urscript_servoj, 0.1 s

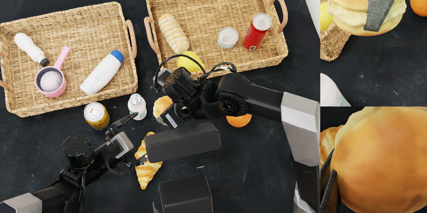R joints 58 102 -110 52 -19 12, 334 -24 176, 28 40 -87, 54 -82 -20, 65. L joints -41 76 -34 -43 -19 34, 292 45 190, 41 -89 -20, -91 -38 -16, 93. Camera 72 59 1142, 28 -7 -96, -23 -97 0
servoj([1.0068, 1.7780, -1.9207, 0.9069, -0.3356, 0.2124]) # right
rq_move(80) # right
servoj([-0.7167, 1.3308, -0.5977, -0.7484, -0.3373, 0.5943]) # left
rq_move(3) # left

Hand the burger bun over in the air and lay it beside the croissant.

servoj([1.0243, 1.7851, -1.9295, 0.9096, -0.3375, 0.2112]) # right
rq_move(189) # right
servoj([-0.6968, 1.3306, -0.6065, -0.7709, -0.3771, 0.5965]) # left
rq_move(0) # left
